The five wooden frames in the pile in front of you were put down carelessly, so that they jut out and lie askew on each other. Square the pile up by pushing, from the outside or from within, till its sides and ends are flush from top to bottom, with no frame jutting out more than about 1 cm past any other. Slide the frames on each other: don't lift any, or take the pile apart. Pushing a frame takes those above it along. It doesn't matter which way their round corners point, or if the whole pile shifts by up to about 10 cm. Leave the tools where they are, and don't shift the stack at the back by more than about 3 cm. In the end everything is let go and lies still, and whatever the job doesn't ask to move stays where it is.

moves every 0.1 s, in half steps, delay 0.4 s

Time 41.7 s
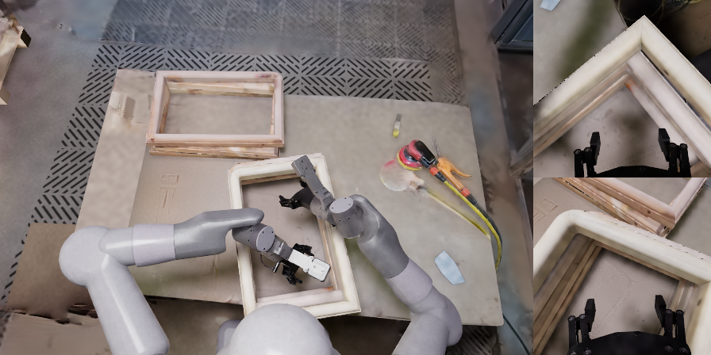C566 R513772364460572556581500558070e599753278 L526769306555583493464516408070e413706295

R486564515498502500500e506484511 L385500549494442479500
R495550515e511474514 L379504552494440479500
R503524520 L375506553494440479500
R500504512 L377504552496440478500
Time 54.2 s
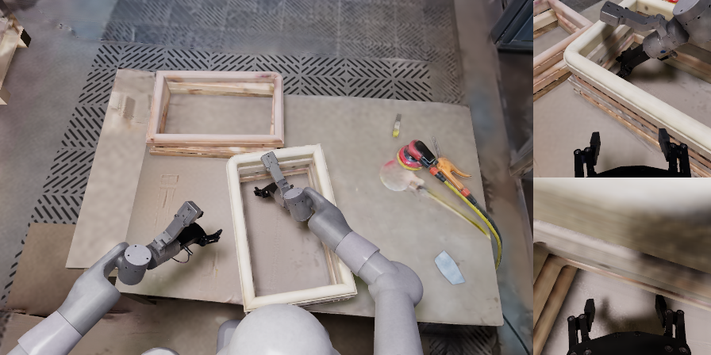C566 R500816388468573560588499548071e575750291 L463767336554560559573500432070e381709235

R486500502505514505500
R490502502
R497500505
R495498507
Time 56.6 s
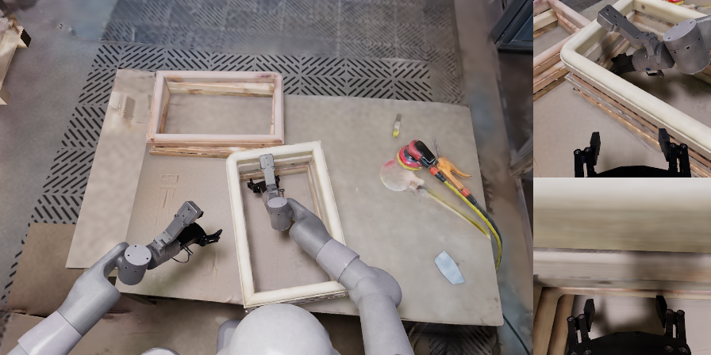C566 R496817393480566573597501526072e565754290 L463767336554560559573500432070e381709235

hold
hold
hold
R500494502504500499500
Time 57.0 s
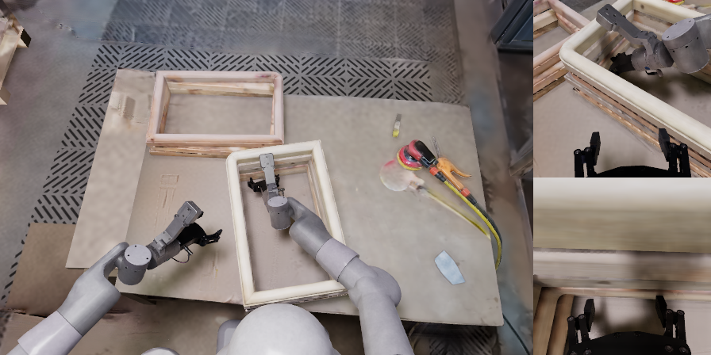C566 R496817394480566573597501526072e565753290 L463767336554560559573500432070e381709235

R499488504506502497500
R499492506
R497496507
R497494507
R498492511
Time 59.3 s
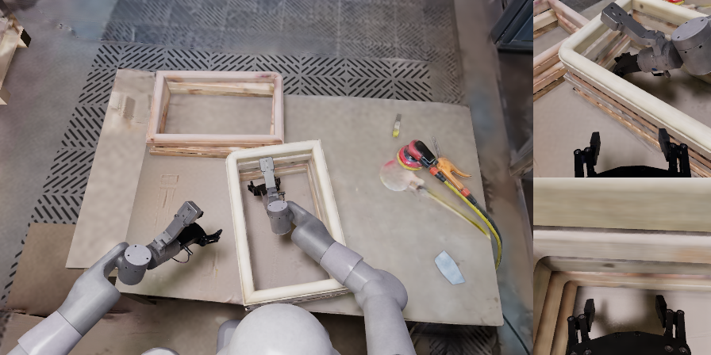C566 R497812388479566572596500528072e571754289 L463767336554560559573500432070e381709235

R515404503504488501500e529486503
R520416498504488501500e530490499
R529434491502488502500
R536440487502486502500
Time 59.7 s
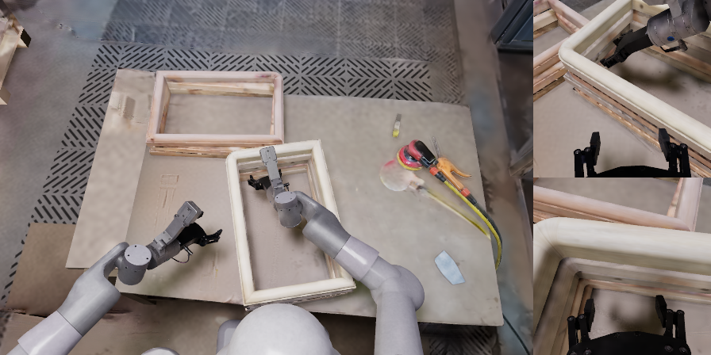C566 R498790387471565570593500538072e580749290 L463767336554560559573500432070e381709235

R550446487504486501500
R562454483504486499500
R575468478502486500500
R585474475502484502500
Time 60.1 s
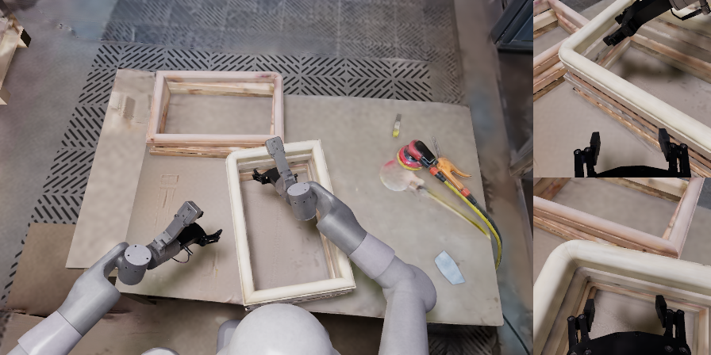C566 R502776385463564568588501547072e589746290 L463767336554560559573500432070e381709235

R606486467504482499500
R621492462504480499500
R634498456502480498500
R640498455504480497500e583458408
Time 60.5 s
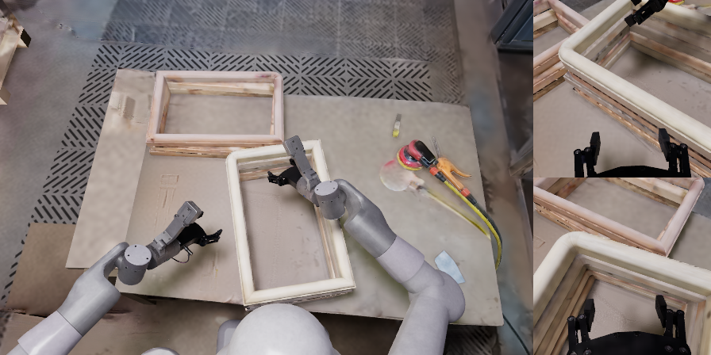C566 R515769379454563563581502558072e604740283 L463767336554560559573500432070e381709235

R640498455504480497500e569460409
R638506451500480500500
R623504460500484500500
R606506467500488498500
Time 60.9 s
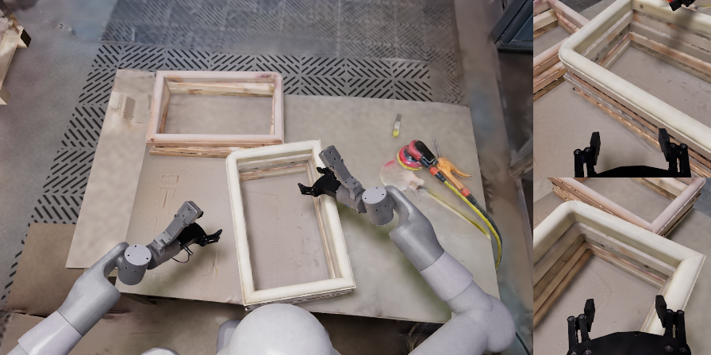C566 R539767370443561555570500572072e622731269 L463767336554560559573500432070e381709235

R569506478502492498500
R547506488500496498500
R521506492
R508504499
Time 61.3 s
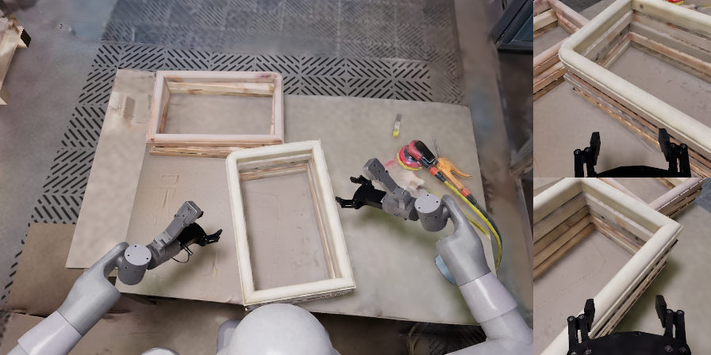C566 R564766360435560547558500581072e632723254 L463767336554560559573500432070e381709235

hold
hold
hold
hold
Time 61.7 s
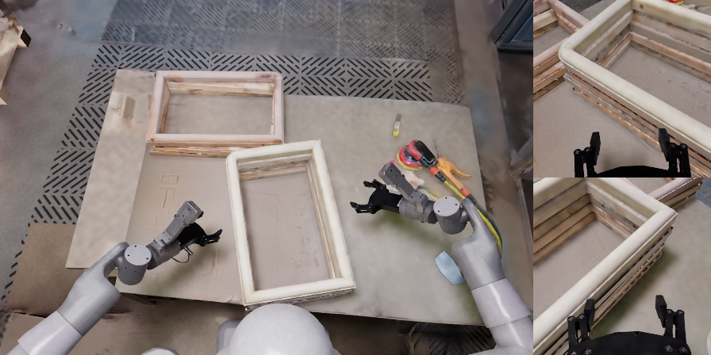C566 R568767359434560545557500582072e633722252 L463767336554560559573500432070e381709235

hold
hold
hold
hold
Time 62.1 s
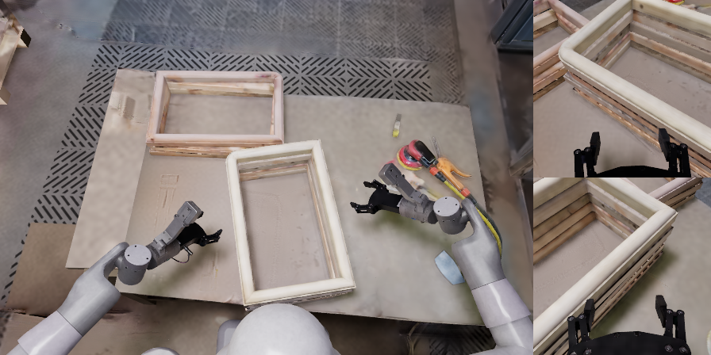C566 R568767359434560545557500582072e633722252 L463767336554560559573500432070e381709235

hold
hold
hold
hold
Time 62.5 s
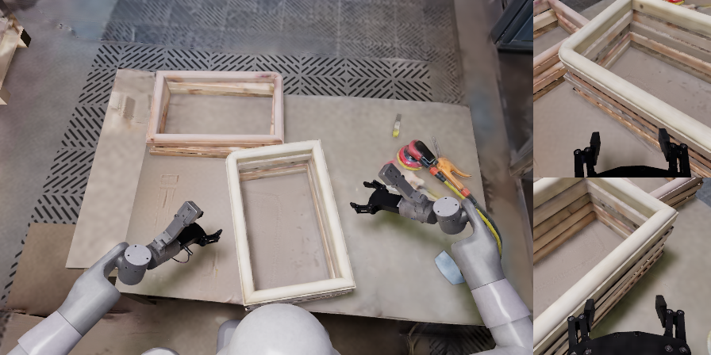C566 R568767359434560545557500582072e633722252 L463767336554560559573500432070e381709235

done
